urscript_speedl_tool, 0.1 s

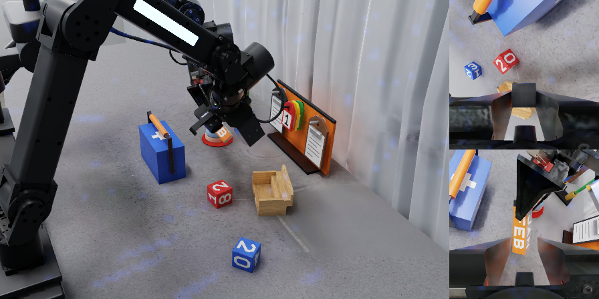R -10 450 864, -10 72 69, 73 -41 54, 35. L -34 474 915, 20 78 -59, 21 56 80, 24. Camera 611, 0 53 85, 100 0 0

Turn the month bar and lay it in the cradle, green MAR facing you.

speedl(in_tool([0.000, 0.000, 0.000, 0.00, 0.00, 0.00]), a=5) # right
rq_move(144) # right
speedl(in_tool([-0.001, -0.021, -0.003, 0.23, -0.02, -0.65]), a=5) # left
rq_move(212) # left
